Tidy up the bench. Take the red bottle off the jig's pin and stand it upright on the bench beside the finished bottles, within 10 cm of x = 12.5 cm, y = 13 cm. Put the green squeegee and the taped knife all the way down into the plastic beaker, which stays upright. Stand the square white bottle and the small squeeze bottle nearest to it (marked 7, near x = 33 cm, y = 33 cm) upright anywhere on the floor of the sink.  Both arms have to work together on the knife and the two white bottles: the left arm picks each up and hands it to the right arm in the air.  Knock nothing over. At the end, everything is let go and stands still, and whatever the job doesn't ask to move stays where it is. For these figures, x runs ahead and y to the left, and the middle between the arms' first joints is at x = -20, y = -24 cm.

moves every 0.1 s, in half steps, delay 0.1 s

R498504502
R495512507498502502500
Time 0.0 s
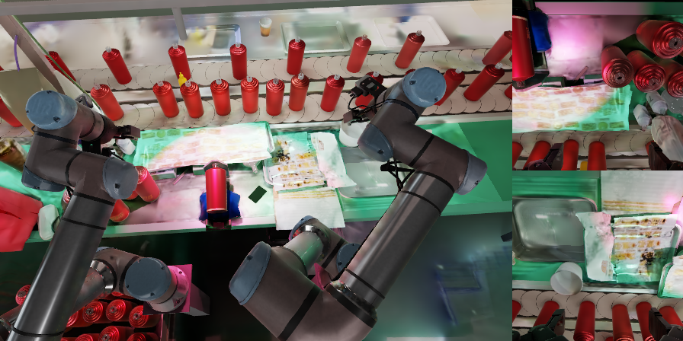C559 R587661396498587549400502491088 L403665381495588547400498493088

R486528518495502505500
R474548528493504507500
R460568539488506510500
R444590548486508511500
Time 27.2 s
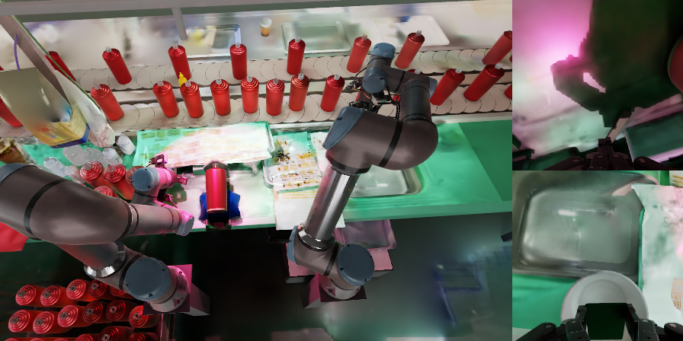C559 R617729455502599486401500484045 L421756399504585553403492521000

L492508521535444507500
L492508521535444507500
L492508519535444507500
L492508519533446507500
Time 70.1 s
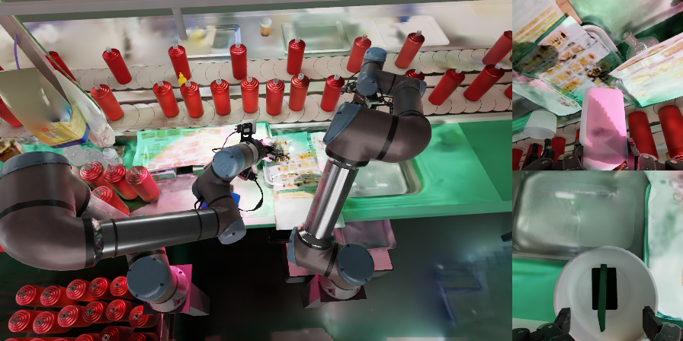C559 R616738462503599486401500484078 L516699401537565567413499549046

hold
hold
hold
hold
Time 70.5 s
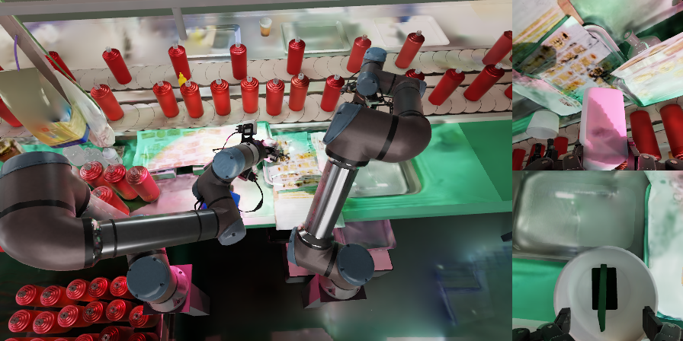C559 R616738462503599486401500484078 L516699400537564567413498550046

R488500498500502502500
R456496485496508507500
R407488467489518516500
R348478443481528523500
R292464416471540531500
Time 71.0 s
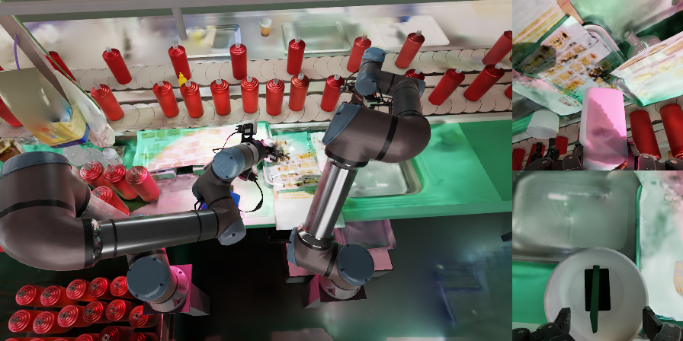C559 R609738460498599484401496488078 L516699400537564567413498550046

R247448387460552535500
R293454404466542528500
R273440382458548526500
R258424362448554524500
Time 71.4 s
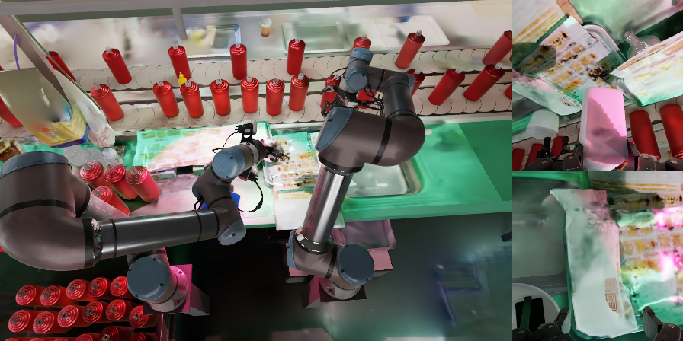C559 R586733450483595473401484506078 L516699400537564567413498550046

R306436386458544518500
R286420364447550518500
R281406351438552514500
R326422378449542510500
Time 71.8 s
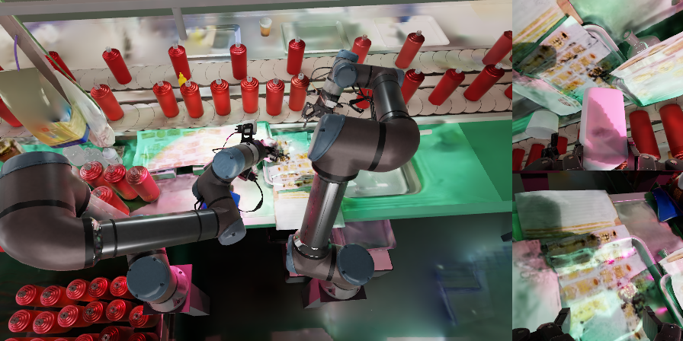C559 R557724433466585459408479532078 L516699401537564567413498550046

R320410367444544507500
R329406364440544502500
R335402363439544500500
R353408375441538499500
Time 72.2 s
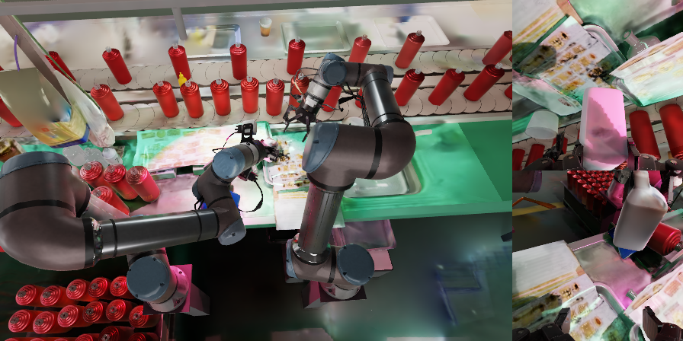C559 R535713417455572447416486553078 L516699401537564567413498550046

R387426402453530499500
R425450434468520498500
R457470461482512498500
R478484479490506500500
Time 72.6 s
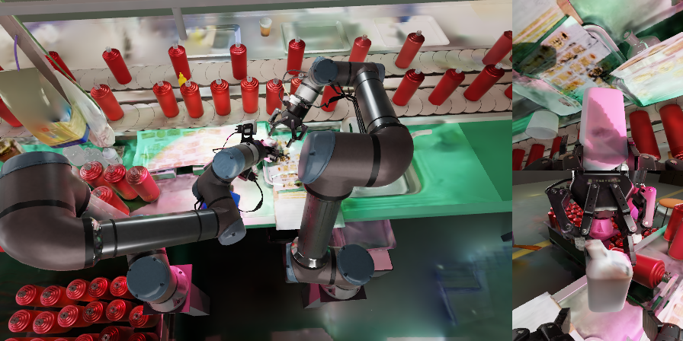C559 R522705406449562441423498564078 L516699400537564567413498550046

R490492490
R495496495
R496498497
hold
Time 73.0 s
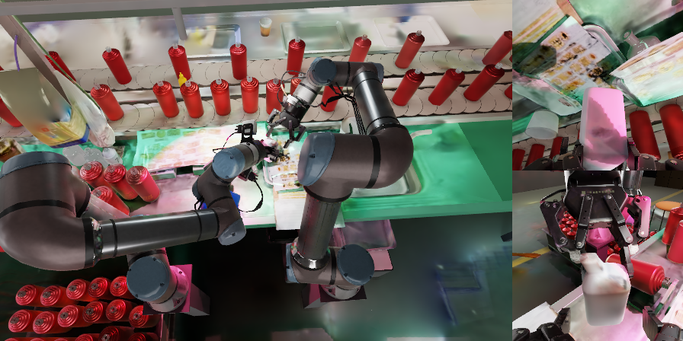C559 R521704405448561440424499565078 L516699400537564567413498550046

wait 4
R495508493502496500500
R490514488502494502500
R485520483504490503500
R482522478504488503500
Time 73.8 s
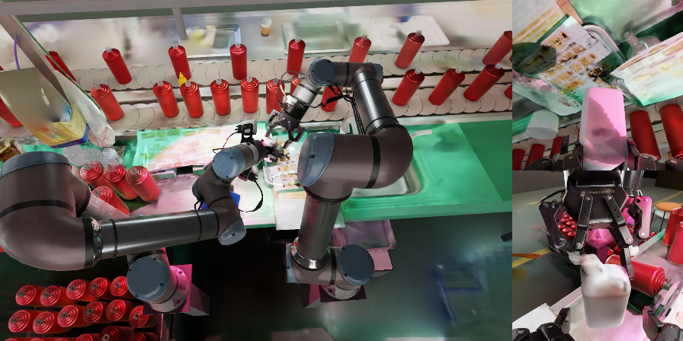C559 R520705404448561440423499564078 L516699400537564567413498550046

R480524476504490503500
R478524475504492503500
R483520480502494502500
R485518483
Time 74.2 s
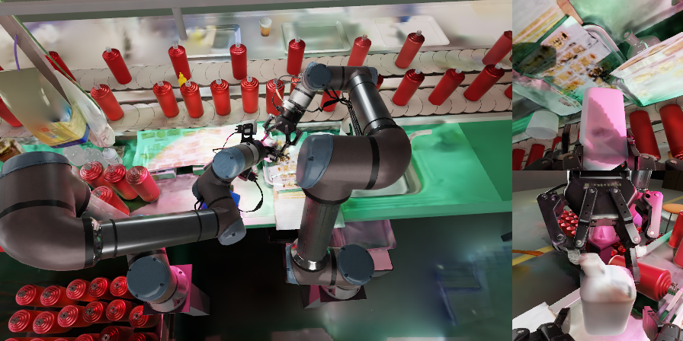C559 R518707402450561438421497561078 L516699401537564567413498550046

R489514486
R490512488
R492510490
R493508493502500500460
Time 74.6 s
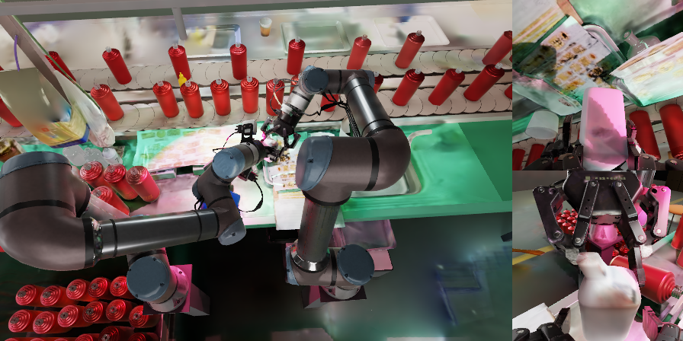C559 R516709399451561438420496560078 L516699401537564567413498550046

R495506495500500500460
R497504495500500500460
hold
R500502498500500500460
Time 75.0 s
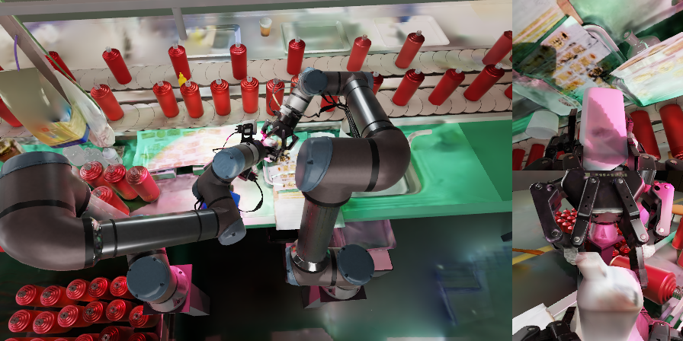C559 R516710399451561438420496560058 L516699400537564567413498550046

R500500500500500500460
R502500498500500500460 L498500502500500500532
R502500498500500500460 L498500502500500500532
R502500498500500500460 L498500502500500500532
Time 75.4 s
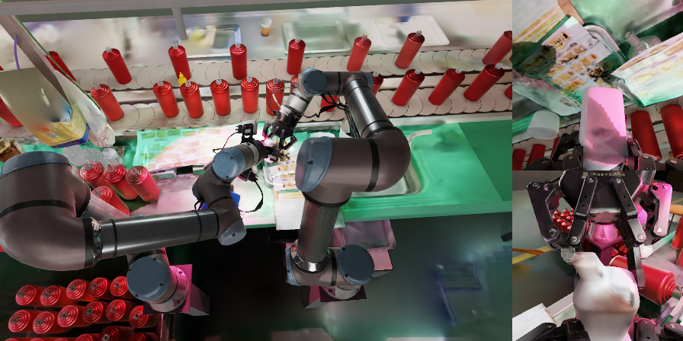C559 R516710399450561438420496560044 L516699400537564567413498550046

L498500502500498500532
L495496497500498500532
L493492493500498500515
L492490488
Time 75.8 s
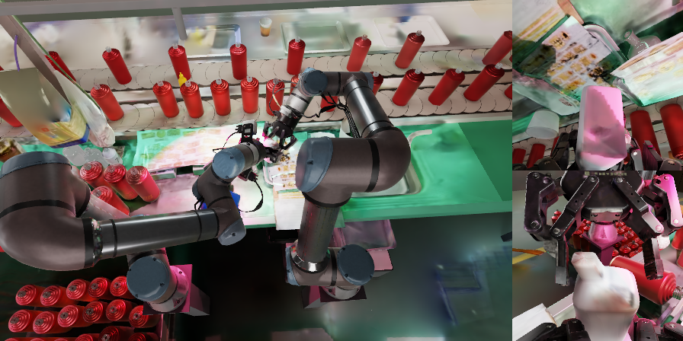C559 R516710399450561438420496560044 L516699400537564567413498550078

L494490487
L493492486
R500500502 L493492486
R502498502 L493494486
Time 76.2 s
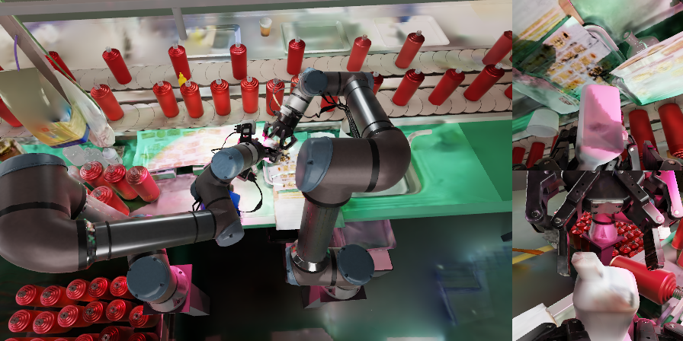C559 R516710399450561438420496560044 L515697399537564567413499549078

L494494487
R501498504 L494496489
R501498504 L496496489
R501498504 L496498491
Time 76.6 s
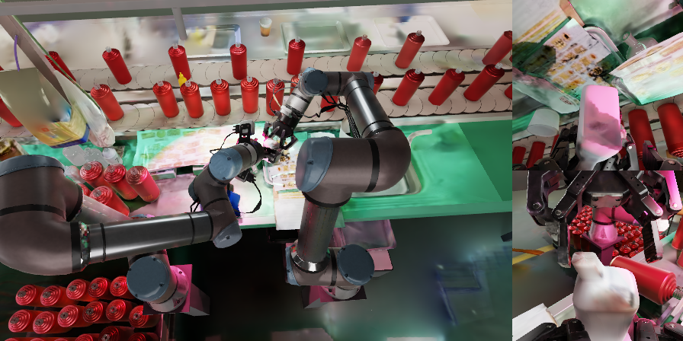C559 R516710399450561438420496560044 L514696398537564567413499549078

R501498504 L496498491
R503498505 L496498491
R503500505 L497498493
R503500505 L497498493
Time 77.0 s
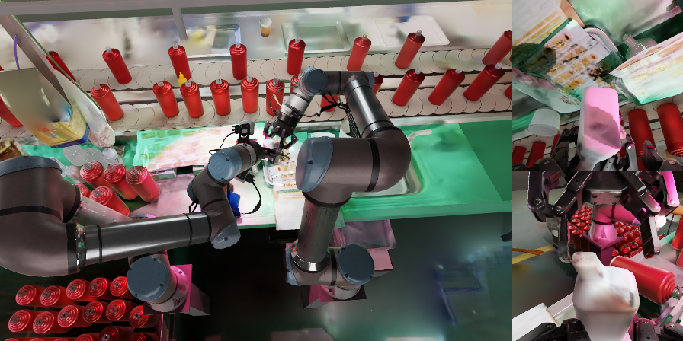C559 R516709399450561438420496560044 L514695397537564567413499549078

R503500505 L497500493
R503498505 L497500493
R503498505 L498500491
R503498505 L496500491
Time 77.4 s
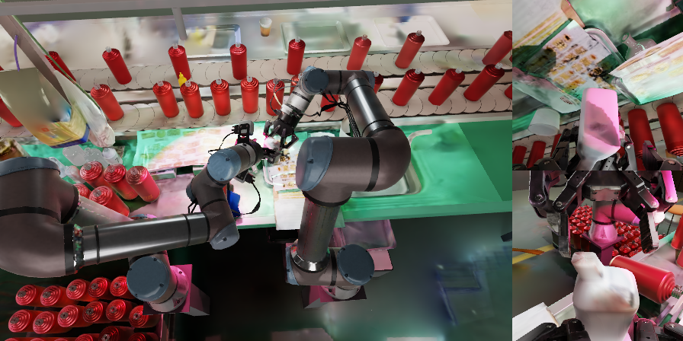C559 R517709400450561438420496560044 L514694396537564567413499549078

R503498505 L496498491
R501498504 L495498493
R502500502 L497498493
L497500495
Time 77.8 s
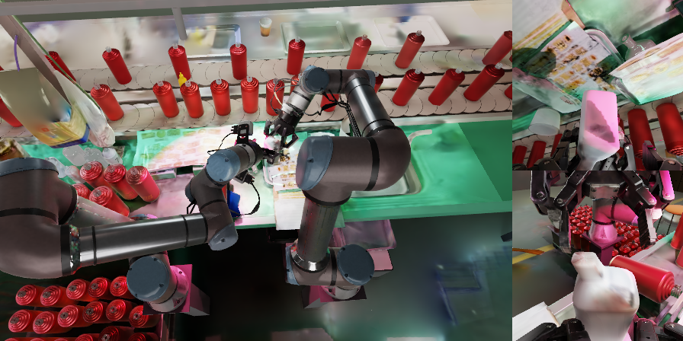C559 R517709400450561438420496560044 L513694396537564567413499549078

L499502496
L499504496
L500504498
L500504498
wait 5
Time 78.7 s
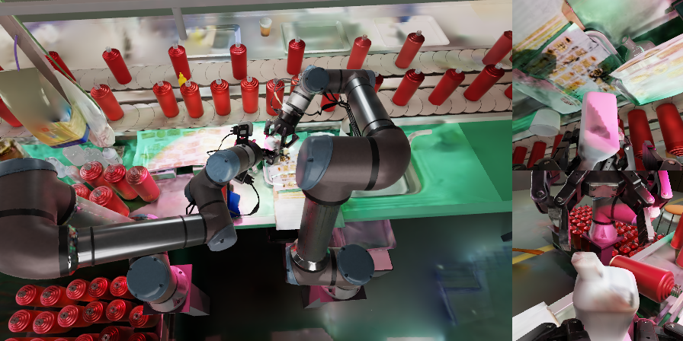C559 R517709400450561438420496560044 L513694395537564567413498549078

R509504508500504500490
R531520531500516498490
R570544561501536496490
R616570594501558496490
R670596621499580494490
R722616636499598494490
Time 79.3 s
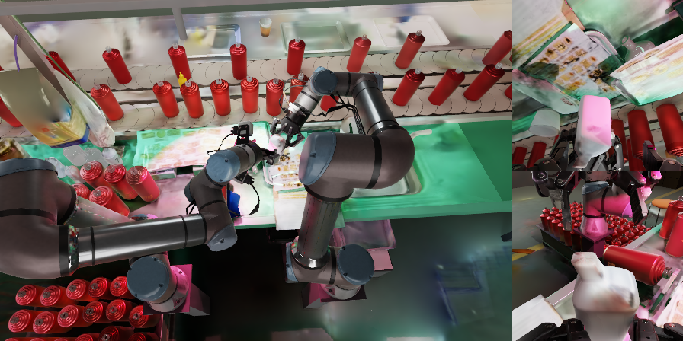C559 R524713407444562445428496569044 L513694395537564567413498549078

R687594606499580496490
R721604601498592498490
R752608589498600498490
R705586565498582500490
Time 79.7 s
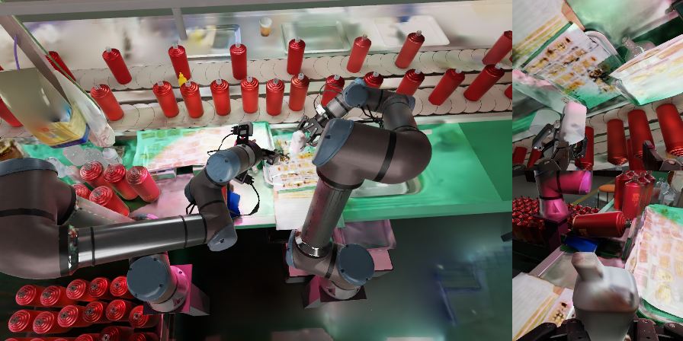C559 R552728423428563472462498593044 L513694395537564567413498549078

R740594554498592500490
R761594533498598502490
R710576521498578502490
R728576504497584504490
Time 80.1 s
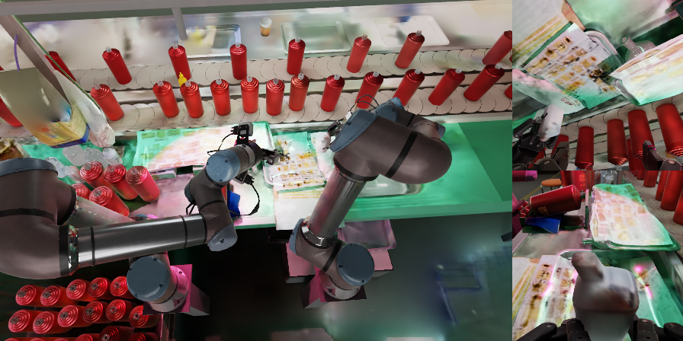C559 R581739429423563501500499600044 L513694395537564567413498549078

R727572488499584504490
R725568475499584504490
R702560469499576504490
R657544468499560504490
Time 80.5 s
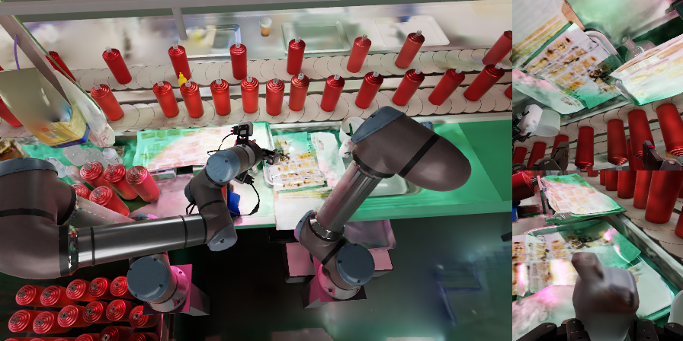C559 R608747428427562527534499594044 L513694395537564567413498549078

R603530475499540504490
R560516485500524502490
R530508492500512502490
R513504496500506500490
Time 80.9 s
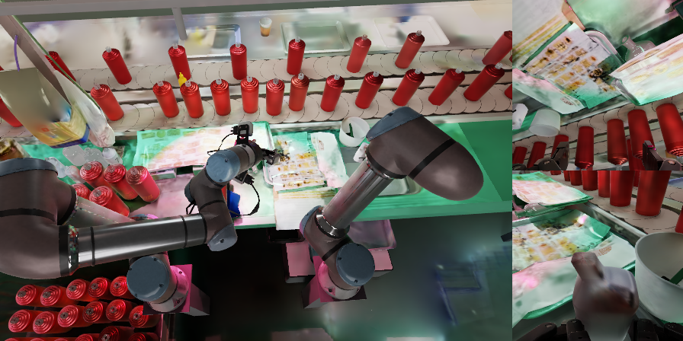C559 R620751426431562538548500587044 L513694395537564567413498549078

R506502499
hold
hold
hold
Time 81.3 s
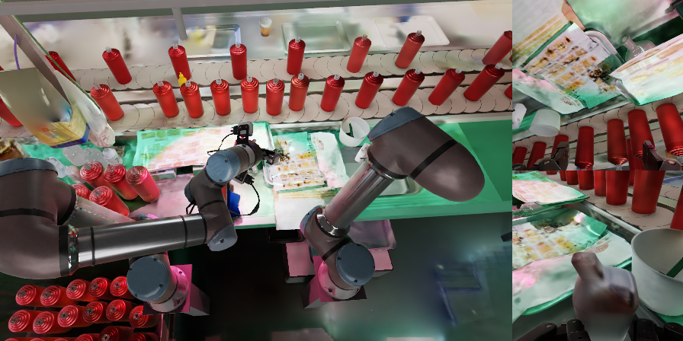C559 R621751425432562539550500587044 L513694395537564567413498549078

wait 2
L493504507498498500500
L477512526496488501500
L447526553494472501500
L412544586489452502500
L369562617487432502500
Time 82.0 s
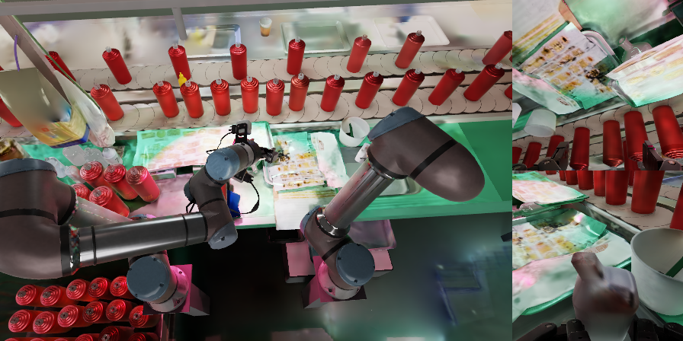C559 R621751425432562539550500587044 L509695399532566568410499543078

L323576642485414503500
L277590658485396503500
L314574624489416502500
L280580624489406502500
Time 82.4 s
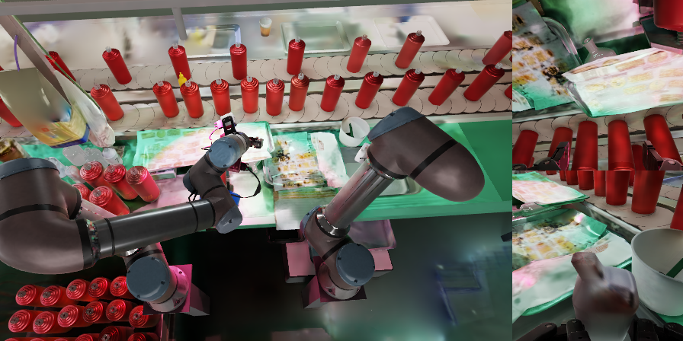C559 R621751425432562539550500587044 L488705416506570571400500509078

L244586619493396503500
L288570593495414503500
L244580588497402504500
L307558560499426504500
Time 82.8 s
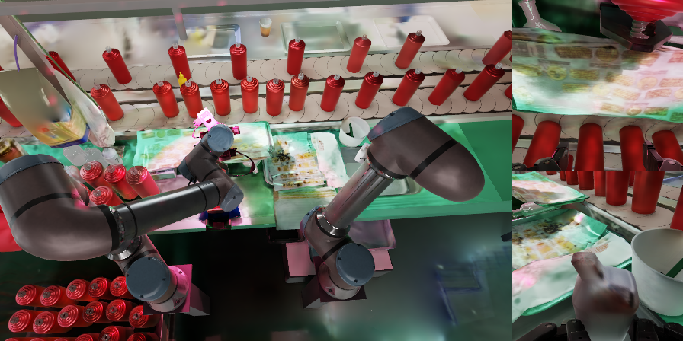C559 R621751425432562539550500587044 L465713428482572567403499475078

L258570556501412506500
L214578543502398509500
L261566532503416507500
L225572517506406509500
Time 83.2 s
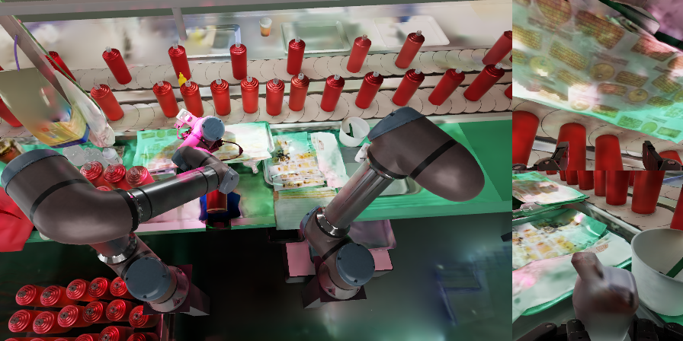C559 R621751425432562539550500587044 L432722436454571553422497437078

L297554507505432507500
L261562491506420511500
L234566474507414514500
L283554473507430514500
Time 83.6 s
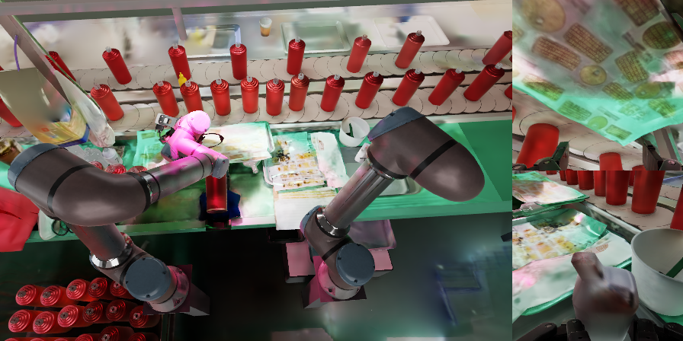C559 R621751425432562539550500587044 L404729437437568537447496416078

L264558457509424516500
L265558443509426518500
L263558433508424520500
L276556427508430520500
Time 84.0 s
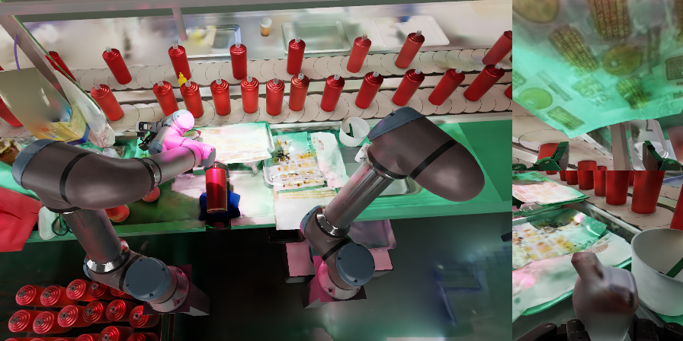C559 R621751425432562539550500587044 L379735432425563520472497404078

L310548430507440518500
L358536443506456513500
L410524462504472509500
L448514475503484505500
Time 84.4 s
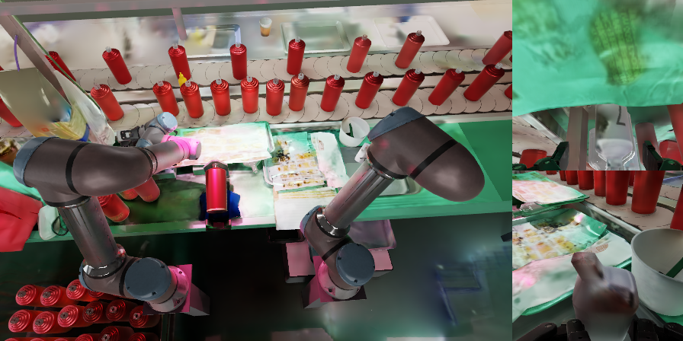C559 R621751425432562539550500587044 L354741424418557500500499400078

L474508487502492502500
L487504493
L495502497
L496502499
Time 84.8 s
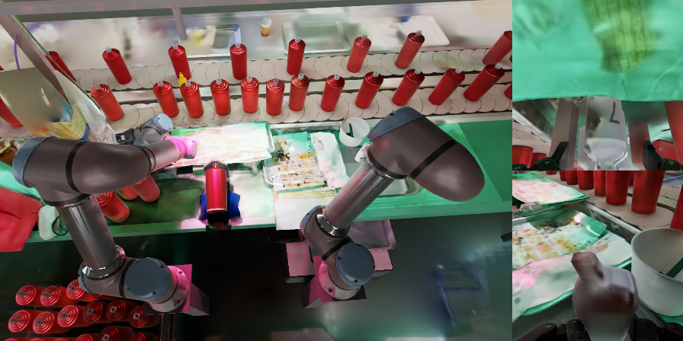C559 R621751425432562539550500587044 L351742422417556498503500400078

hold
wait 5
R500510500
R500522500
R500532500
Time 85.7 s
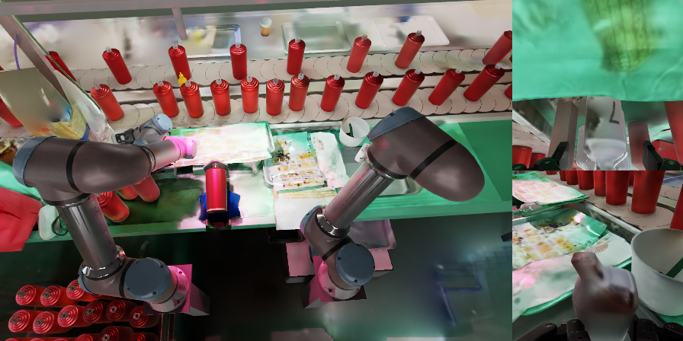C559 R621751426432562539550500587043 L351742422417556497503500400078

R500540500
R500544500498500502490
R500544500
R500546500
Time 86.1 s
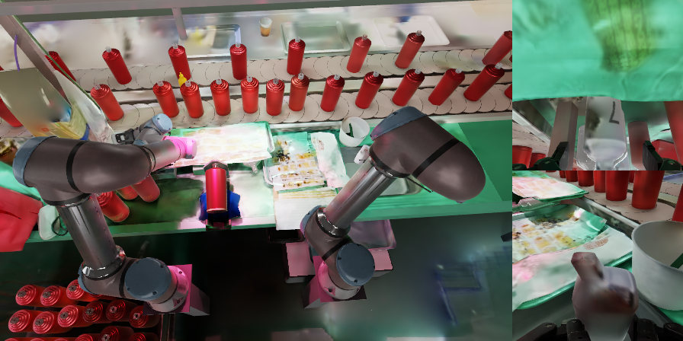C559 R621756426432562539550500587043 L351742422417556497503500400078

R498546500
R498546500
R498546500
R498546500
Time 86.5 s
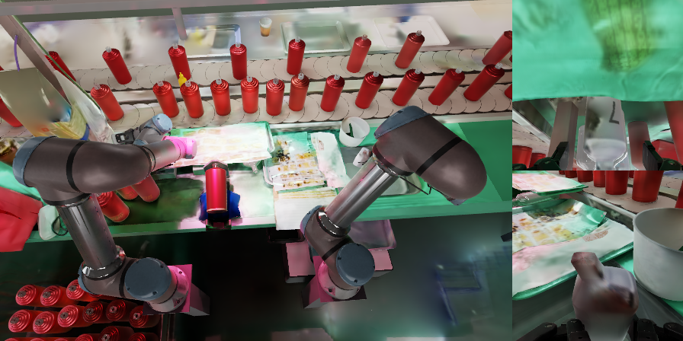C559 R621760426432562539550501587043 L351742422417556497503500400078

R498546500498500502490
R498546500 L492506498
R498546500 L482510498
R498546500 L472516497
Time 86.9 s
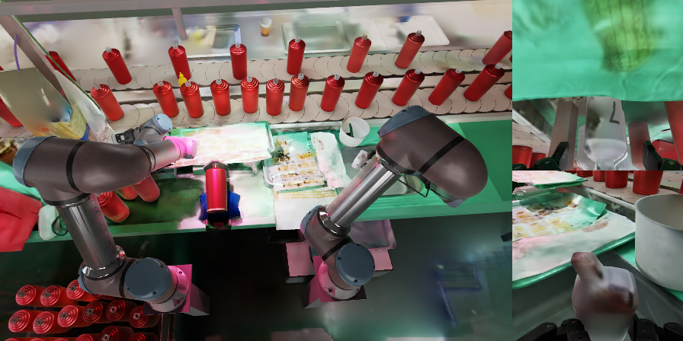C559 R621766426431562539550501587044 L351742423417556498503500400078

R498548500 L464522495
R498542500 L460526494
R498536498 L460528494
R498530498 L462524495
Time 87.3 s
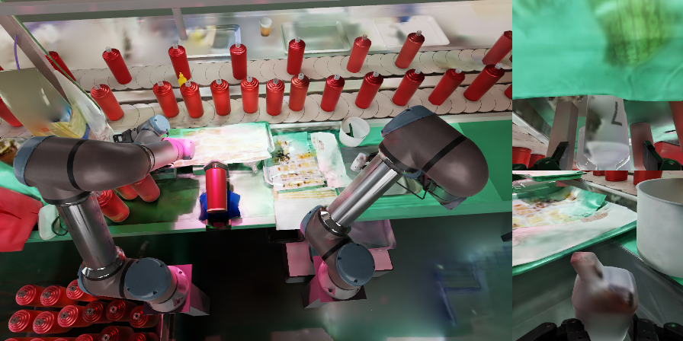C559 R621771426431562538550502587044 L347744423417556498503501400078

R498524498 L468522496
R498518500 L474518495
R498514500 L480514496
R498510500500500500534 L485512495498500502460
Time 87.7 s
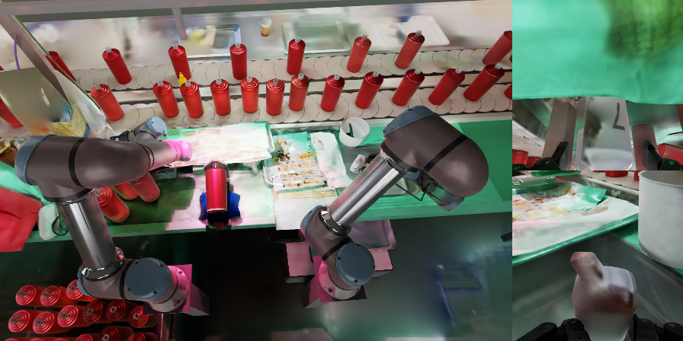C559 R621774426431562538550502587044 L343746422417556498503501400078

R498506500500500500534 L489508496498500502460
R498504500500500500534 L491506496498500502460
R498504500500500500534 L493506496
R498492500500500502532 L495504497498500500460
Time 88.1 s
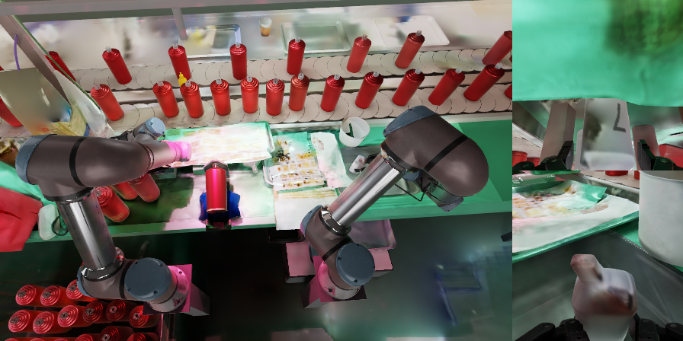C559 R621774426431562538550502587054 L342747422417556498503500400062

R498482500500500502515 L496504497500500500460
R496470499 L507496493500498502460
R498460500 L516490489499494506460
R500466500 L518490489499494504490
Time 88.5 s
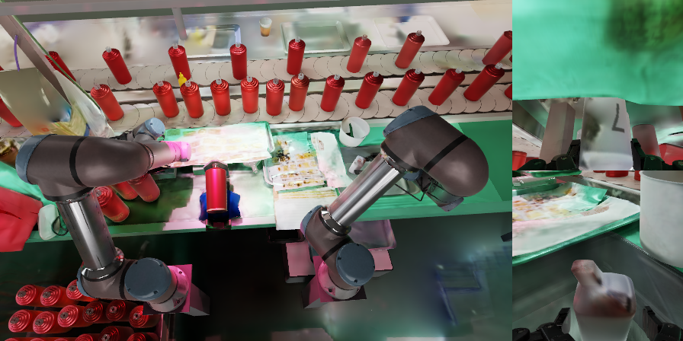C559 R621773425431561538550503587078 L342747422417555497503500400055

R500464500 L525482489501494506490
R498462502 L529476489501494506490
R498460502 L531472490502494509490
R496460501 L531470488502494509490
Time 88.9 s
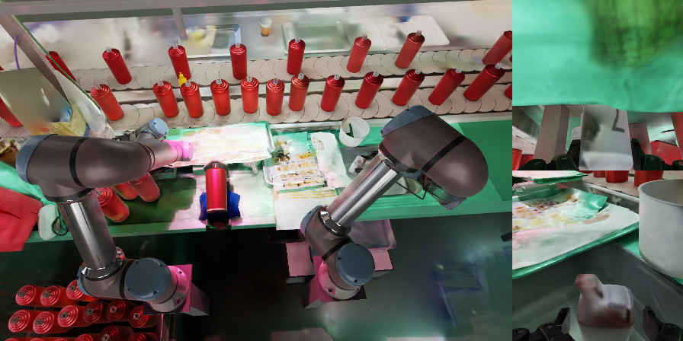C559 R620769425431561538550503587078 L345746420416553494506499400055

R494458501 L531470488502494509490
R492456498 L531470488502494509490
R492456498 L529470489502494509490
R490458498 L529470489500496508490
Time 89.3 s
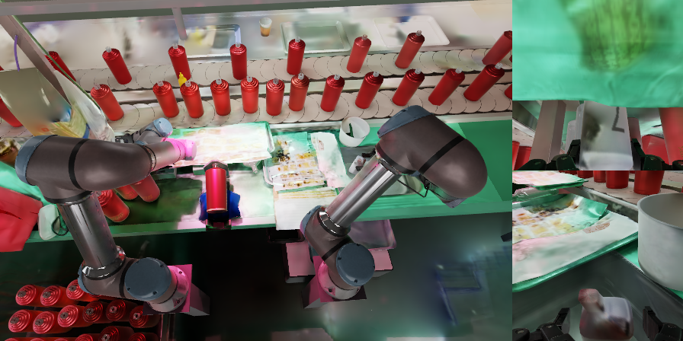C559 R620765425431561538550503587078 L348743418414551493509500400055

R488456498 L529468487500496508490
R486456499 L529466485500496508490
R490466500 L524472491501496506490
R488466500 L522472490501496504490
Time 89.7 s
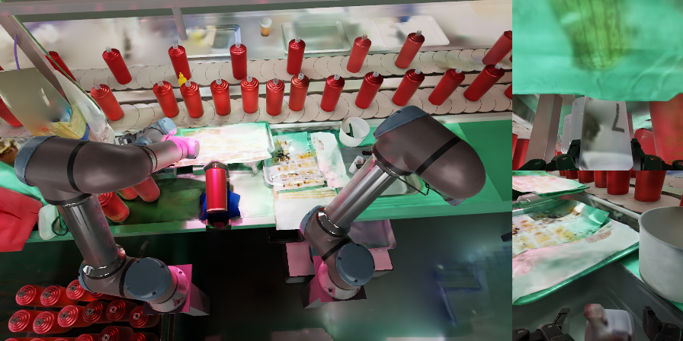C559 R618760425431561538550502587078 L351740416413548491511500401055

R488466498 L522472492501498504490
R486464497 L522470490
R486462497 L525466489501498504490
R482460497 L523464488
